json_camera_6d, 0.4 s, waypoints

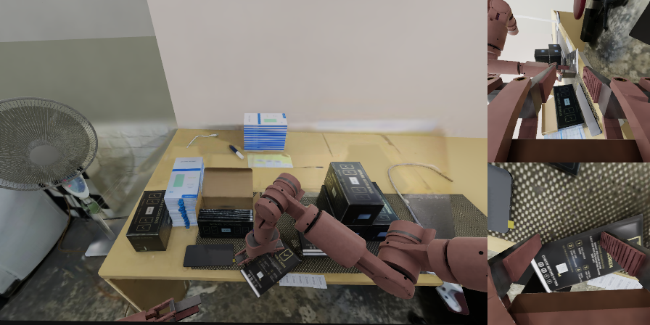R 49 311 683, 0 65 76, 95 -25 21, 81. L -124 356 526, 88 -9 47, -22 80 56, 40. Base. Camera 688, -1 -76 -65
{"right": {"position": [0.049, 0.311, 0.683], "rotation": [-0.323, -0.721, 0.613, 0.946, -0.246, 0.209], "gripper": 0.081}, "left": {"position": [-0.124, 0.356, 0.526], "rotation": [0.427, 0.595, -0.681, -0.218, 0.798, 0.561], "gripper": 0.040}, "base": [0.000, 0.000, 0.000]}

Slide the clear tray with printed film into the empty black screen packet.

{"right": {"position": [0.043, 0.312, 0.682], "rotation": [-0.451, -0.686, 0.571, 0.892, -0.329, 0.309], "gripper": 0.081}, "left": {"position": [-0.124, 0.355, 0.526], "rotation": [0.427, 0.595, -0.681, -0.218, 0.798, 0.561], "gripper": 0.040}, "base": [0.000, 0.000, 0.000]}
